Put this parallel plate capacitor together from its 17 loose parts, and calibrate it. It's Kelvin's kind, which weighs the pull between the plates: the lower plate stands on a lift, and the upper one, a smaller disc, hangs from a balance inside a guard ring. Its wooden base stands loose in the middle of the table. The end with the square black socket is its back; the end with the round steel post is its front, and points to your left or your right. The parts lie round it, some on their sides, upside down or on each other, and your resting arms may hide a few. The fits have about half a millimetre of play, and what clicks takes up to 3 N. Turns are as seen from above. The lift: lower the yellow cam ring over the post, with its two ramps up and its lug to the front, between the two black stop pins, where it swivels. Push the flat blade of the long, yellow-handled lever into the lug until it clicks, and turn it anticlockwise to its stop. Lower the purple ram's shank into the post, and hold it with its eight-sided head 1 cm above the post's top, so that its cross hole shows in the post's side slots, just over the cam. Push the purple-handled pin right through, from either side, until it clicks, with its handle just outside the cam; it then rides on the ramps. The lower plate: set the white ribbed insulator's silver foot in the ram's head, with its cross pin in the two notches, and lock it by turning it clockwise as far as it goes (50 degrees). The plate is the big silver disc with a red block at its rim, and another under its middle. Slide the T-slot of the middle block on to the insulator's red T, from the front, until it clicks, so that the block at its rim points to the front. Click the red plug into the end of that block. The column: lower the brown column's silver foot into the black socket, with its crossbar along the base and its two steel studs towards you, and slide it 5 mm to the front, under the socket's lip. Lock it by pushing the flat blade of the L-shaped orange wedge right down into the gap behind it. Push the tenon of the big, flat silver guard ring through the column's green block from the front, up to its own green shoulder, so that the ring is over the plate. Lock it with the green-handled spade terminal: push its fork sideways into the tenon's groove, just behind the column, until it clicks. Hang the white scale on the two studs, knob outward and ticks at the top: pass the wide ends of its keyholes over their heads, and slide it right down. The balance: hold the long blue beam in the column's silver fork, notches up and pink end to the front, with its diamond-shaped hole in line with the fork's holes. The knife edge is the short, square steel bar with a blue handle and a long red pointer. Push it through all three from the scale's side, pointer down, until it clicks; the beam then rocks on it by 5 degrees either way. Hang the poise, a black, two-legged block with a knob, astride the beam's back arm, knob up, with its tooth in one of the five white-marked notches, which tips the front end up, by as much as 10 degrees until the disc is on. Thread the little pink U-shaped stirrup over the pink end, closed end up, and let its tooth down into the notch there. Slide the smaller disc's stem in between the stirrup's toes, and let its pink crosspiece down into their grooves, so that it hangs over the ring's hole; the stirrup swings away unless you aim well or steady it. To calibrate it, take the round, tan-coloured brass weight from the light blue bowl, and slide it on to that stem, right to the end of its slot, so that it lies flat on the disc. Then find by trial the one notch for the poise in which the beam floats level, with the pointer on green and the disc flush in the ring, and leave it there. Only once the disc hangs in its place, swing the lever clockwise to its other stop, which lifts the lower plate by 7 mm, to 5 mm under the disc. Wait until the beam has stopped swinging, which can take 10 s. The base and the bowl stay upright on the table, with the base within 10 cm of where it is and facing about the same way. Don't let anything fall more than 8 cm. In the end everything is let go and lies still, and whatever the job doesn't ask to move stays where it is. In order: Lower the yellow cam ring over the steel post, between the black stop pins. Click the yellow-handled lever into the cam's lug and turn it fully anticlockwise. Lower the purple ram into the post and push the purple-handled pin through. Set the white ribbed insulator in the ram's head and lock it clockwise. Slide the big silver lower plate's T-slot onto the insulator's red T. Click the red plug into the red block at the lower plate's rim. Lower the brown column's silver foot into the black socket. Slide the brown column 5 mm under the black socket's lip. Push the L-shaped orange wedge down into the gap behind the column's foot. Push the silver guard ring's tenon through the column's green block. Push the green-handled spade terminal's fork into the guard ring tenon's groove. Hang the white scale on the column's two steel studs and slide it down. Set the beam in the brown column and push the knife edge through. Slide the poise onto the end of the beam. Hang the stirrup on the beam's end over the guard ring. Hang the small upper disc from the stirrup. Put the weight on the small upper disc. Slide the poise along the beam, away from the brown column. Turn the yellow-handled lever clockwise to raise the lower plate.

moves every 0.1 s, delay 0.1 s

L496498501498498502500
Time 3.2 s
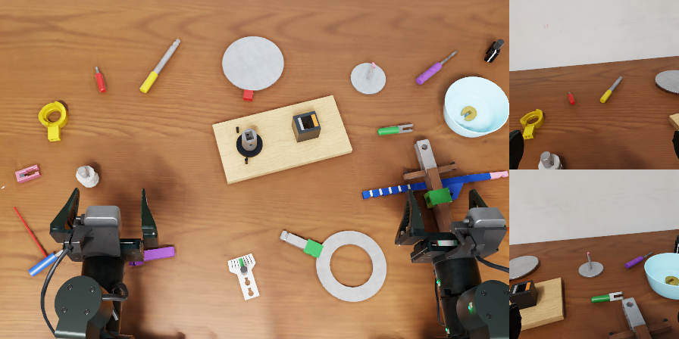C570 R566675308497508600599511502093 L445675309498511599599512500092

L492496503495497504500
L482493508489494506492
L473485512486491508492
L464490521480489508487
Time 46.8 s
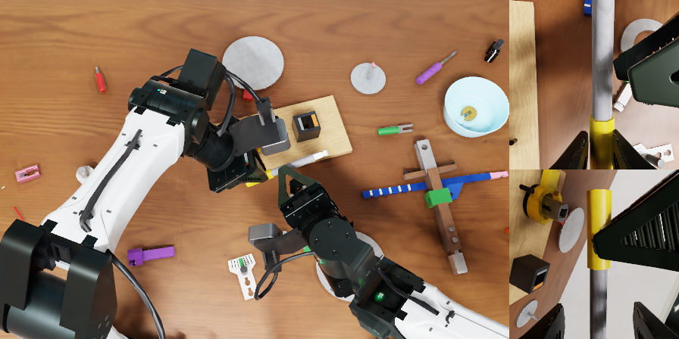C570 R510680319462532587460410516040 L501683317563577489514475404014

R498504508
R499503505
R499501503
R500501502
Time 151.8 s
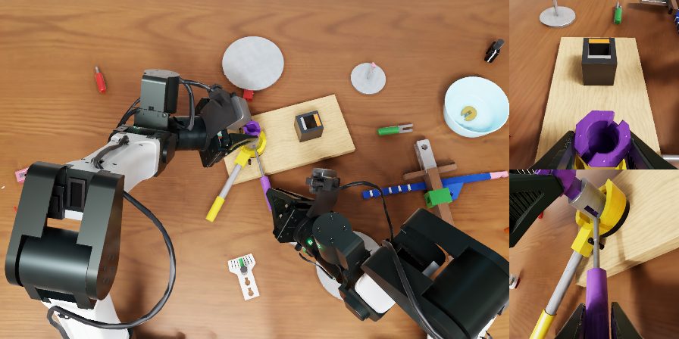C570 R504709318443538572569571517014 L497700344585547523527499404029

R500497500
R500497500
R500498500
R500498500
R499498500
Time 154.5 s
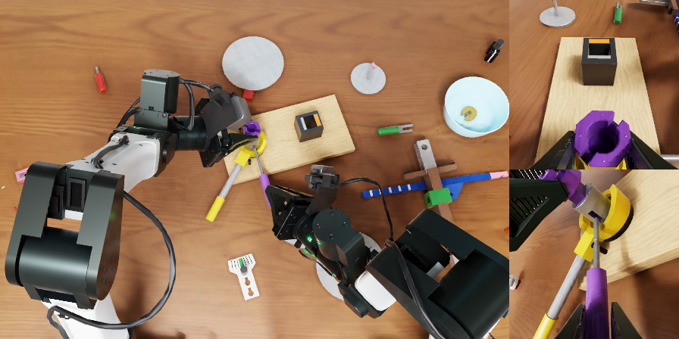C570 R503708320442538572569570519014 L497700344585547523527499404029

R499501502
R499501502
R500502501
R500502501
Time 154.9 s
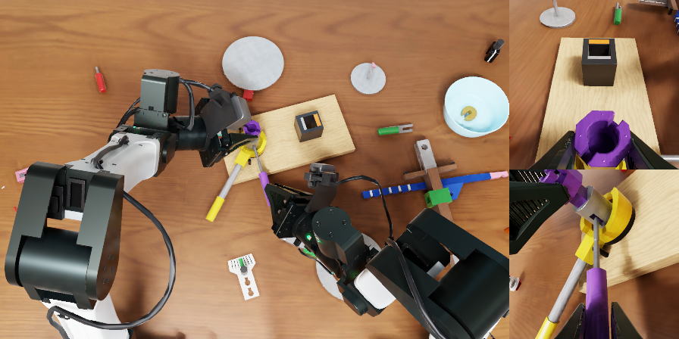C570 R503708320442537572569570519014 L497700344585547523527499404029

R500502501
R499502502
R500503502
R500503501
R500503501
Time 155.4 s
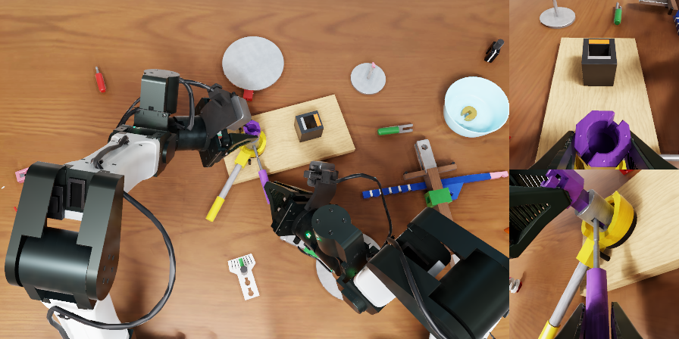C570 R503707321442537573569570519014 L497700344585547523527499404029

R500504502
R499503503
R499503504
R499503504
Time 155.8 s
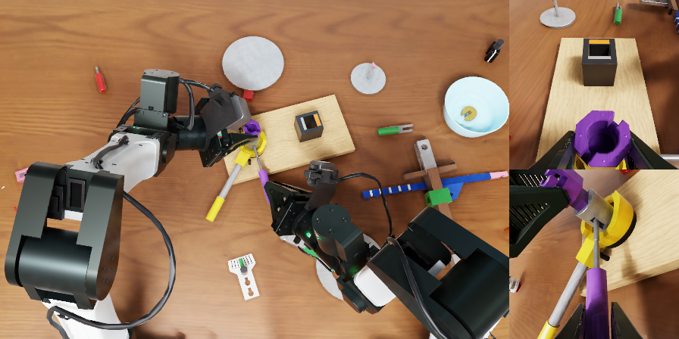C570 R503708321442538572569570519014 L497700344585547523527500404029

R499502503
R499502501
R500502501
R500502501
R500502501
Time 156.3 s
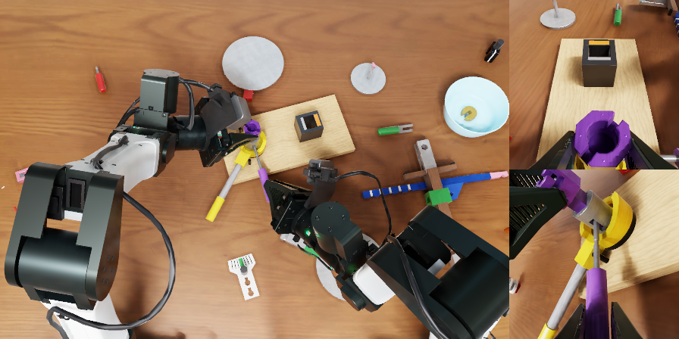C570 R503708322442538572569570519014 L497700344585547523526500404029

R500502500
hold
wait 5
R500502501
R499502502499499499490
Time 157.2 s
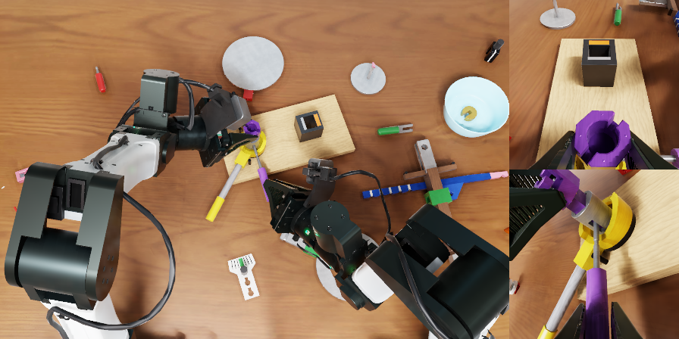C570 R503708322442538572569570519014 L497700344585547523527500404029

R498502505
R498501508
R497501509
R497501510
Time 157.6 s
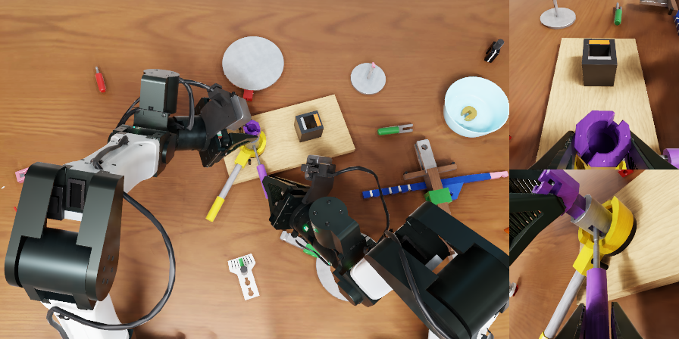C570 R502708325442538572569570519014 L497700344585547523527500404029

R497501509
R497501509
R498501507
R498501507
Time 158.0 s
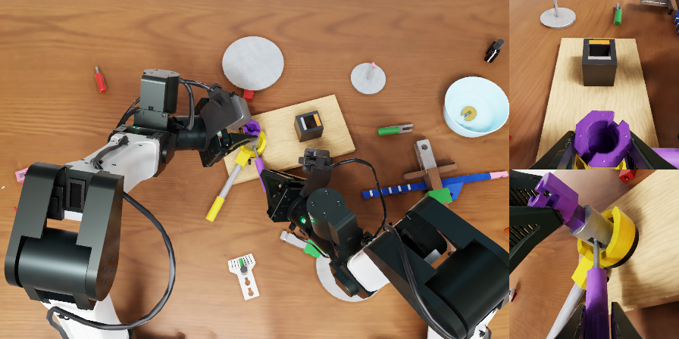C570 R501708328442538572569570519014 L497700344585547523527500404029

R498501507
R498501507
R498501505
R499501502
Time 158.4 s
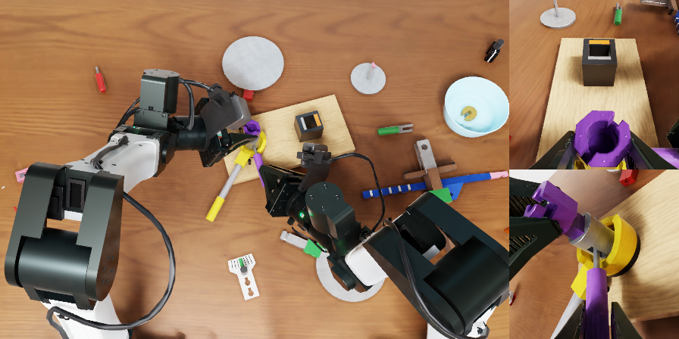C570 R501708329442538572569570519014 L497700344585547523527500404029

hold
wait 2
L500500500500500500527
L500500500500500500527
L500500500500500500521
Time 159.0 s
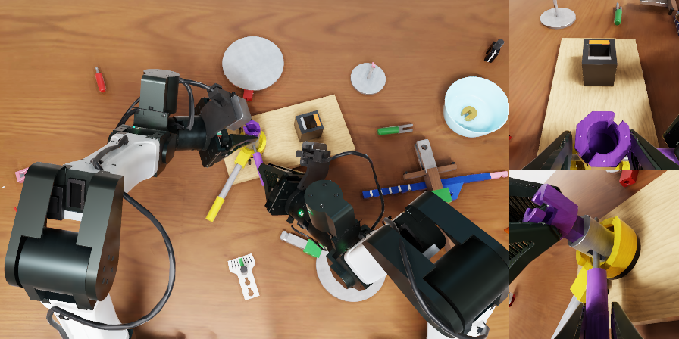C570 R501709330442539572570569518014 L497700344585547523527500404053

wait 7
R498501500
R497502498
R497503499501500501490
R497502499
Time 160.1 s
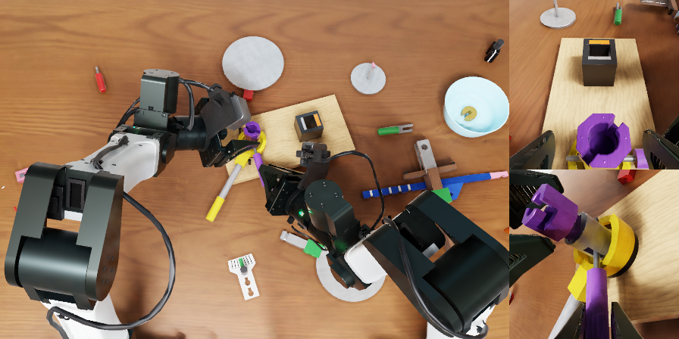C570 R500709330442538572569570519014 L497700344585547523527500404054

R497502499
R498501499
R498501499
R498501499
R498501499
hold
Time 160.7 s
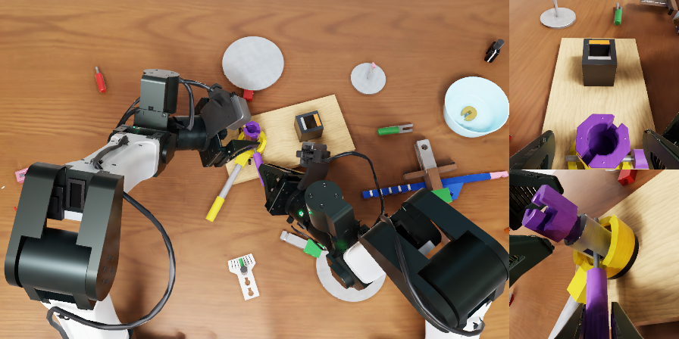C570 R500709330442538572569570519014 L497700344585547523527500404054

hold
hold
R500501499500501500525
R499501499500501500525
R499501499500500500518
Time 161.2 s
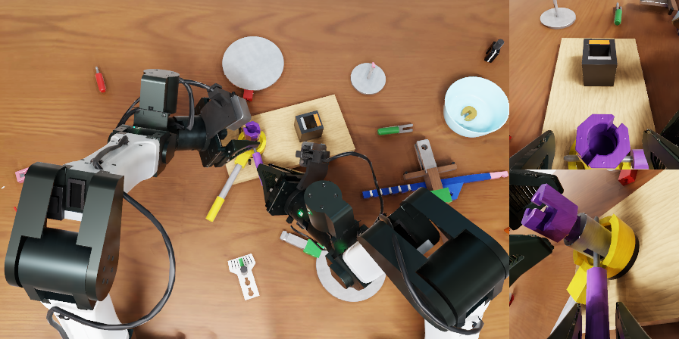C570 R500710330441538572569570519037 L497700344585547523527500404054

R502499501
R502499502
R502499502
R502499501
R502499501
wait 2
R502499498 L498499499
R503499496499499500500 L497497498501501500500
R507496492 L492495497
R510492488500499500500 L488493496
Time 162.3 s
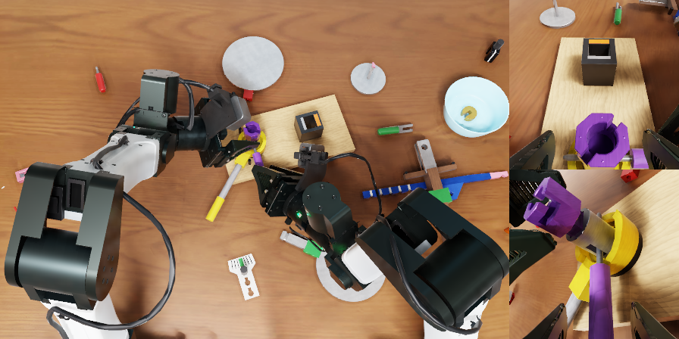C570 R500709329441538572569570520037 L496701343585548523527498404054

R516484487501500500500 L482488498502498502500
R520478489502500499500 L478484499502496503500
R532473496502502495500 L467484501498488508500
R541470502502504491500 L456488503493481513500
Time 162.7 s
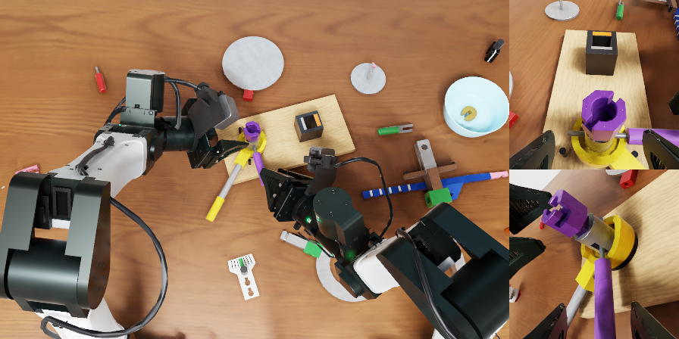C570 R508703327446540574572568516037 L488696342581552526534495406054

R555468506502507486500 L440490503488470519500
R563467508502508482500 L428490504485462523500
R573468506500510478500 L419488502485457524500
R576465505500511476500 L413487500486455524500
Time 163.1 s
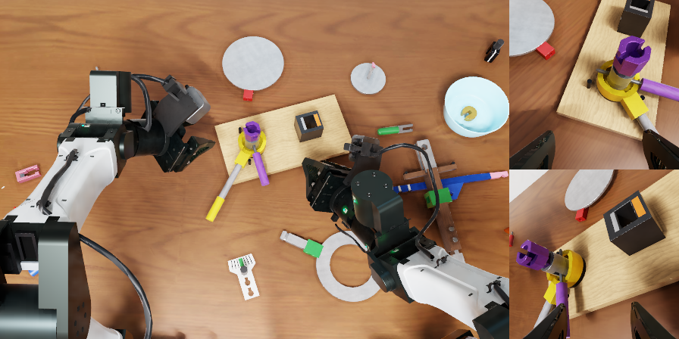C570 R528698327463555575584554501037 L471694339560571537561489422054

R576457502501509474500 L412488497488455522505
R577454498500508472500 L412489494489455521505
R574454489496503470500 L418496489488458518500
R570453483493499469500 L424501486488461516500
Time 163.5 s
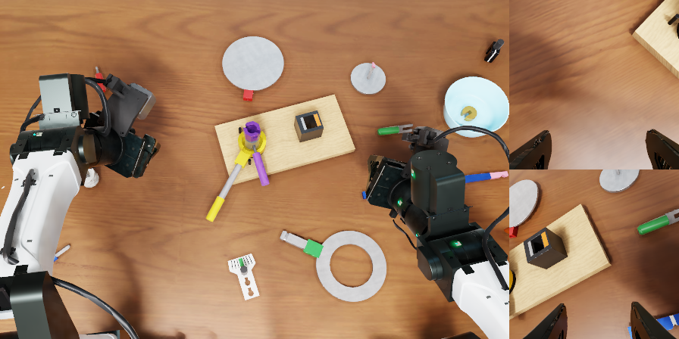C570 R555688324490570571594529485037 L445692335527587542590493457058

R557456477491494473500 L435509483488466512500
R545459474490490477500 L443514482488470509500
R529470479492490485500 L455518482488475506500
R518477485494491491500 L465524481487480504500
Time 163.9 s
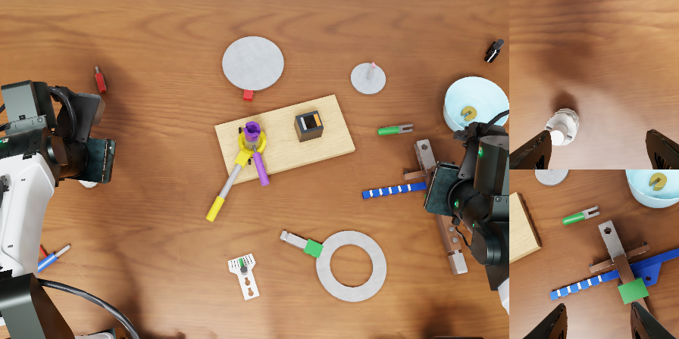C570 R572677314506581559599504484037 L428696329507593536599498487058

R507486492497493496500 L476524484488486503500
R501491497500494498500 L484521486490490502500
R497495499501495500500 L490515489493494502500
R497497498500496501500 L493512490494496501500
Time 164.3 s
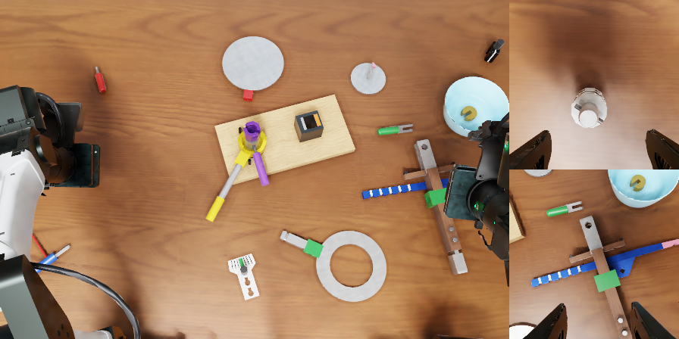C570 R575674313508582557599499488037 L423700327502595530600498498058

R497497498500497501500 L494511491495497501500
R497497498500497501500 L495510492495497501500
R498496499 L496510492495498501500
R498496500 L496510493495498501500
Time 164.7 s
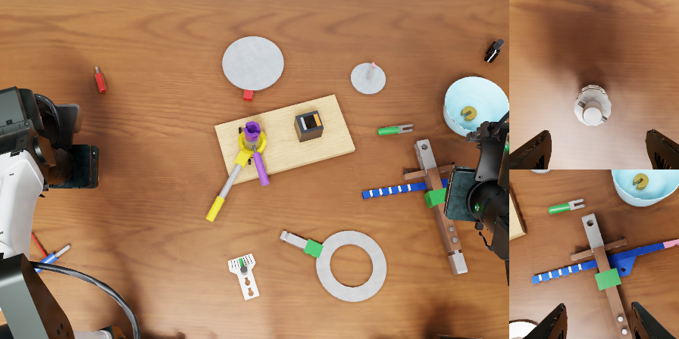C570 R574674312506583556599499490037 L423700326502596530600498499058

R499497500 L496508494496498501500
L497505496498499501500
L498502498
hold
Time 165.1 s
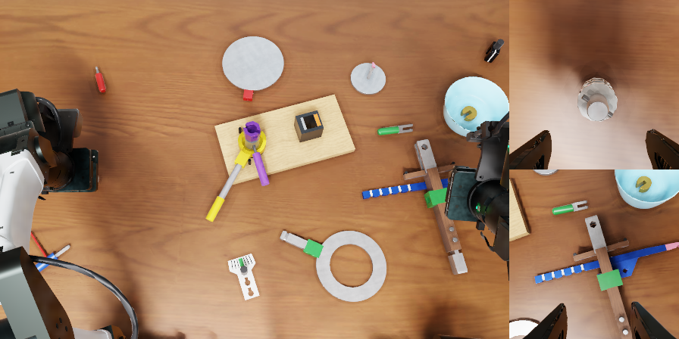C570 R574673312505582557600500491037 L422702325501596526600499500058

hold
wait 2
L500506502500501500500
L500512503500503500500
L500519505500504500500
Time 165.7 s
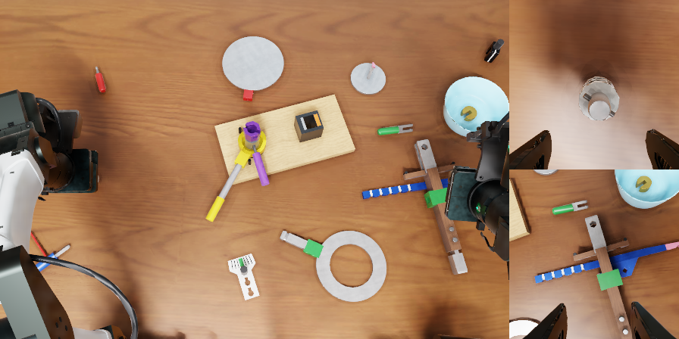C570 R574673312505582557600500491037 L422705325501597526600499500058

L500521506501505500500
L502520507501506500500
L504519506501506500500
L505516506501506500500
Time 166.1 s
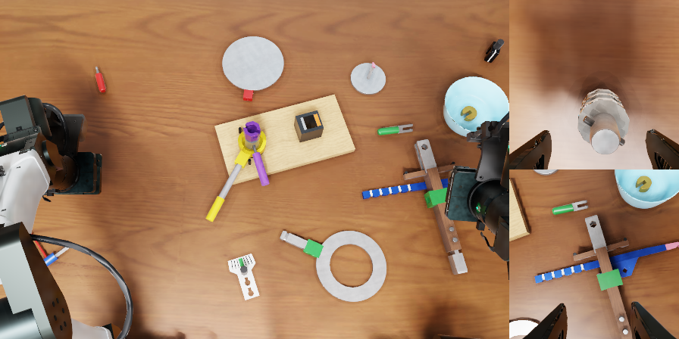C570 R574673312505582557600500491037 L421711327501596526600500498058

L505514505500506500500
L505509505501505500500
L504507505501505500500
L504503504501504500500
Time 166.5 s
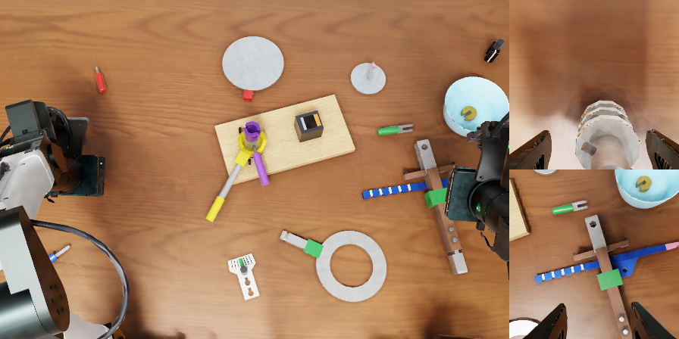C570 R574673312505582557600500491037 L421715327501597526600500496058

L504502504501504500500
L504500504501503500500
L504500504502503500500
L504499504502503500500
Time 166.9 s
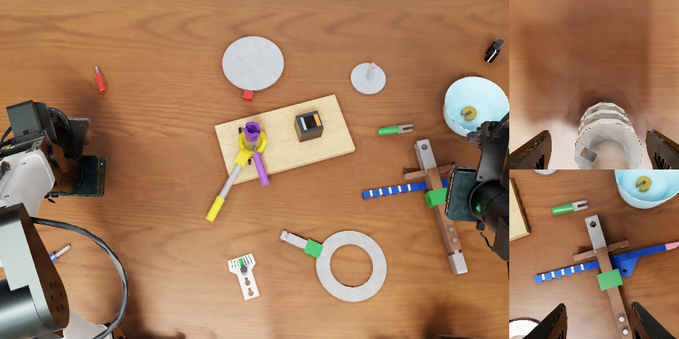C570 R574673312505582557600500491037 L421716327501597526600500496058

L504499503501503500500
L504499503501503499500
L504499503
L503499503
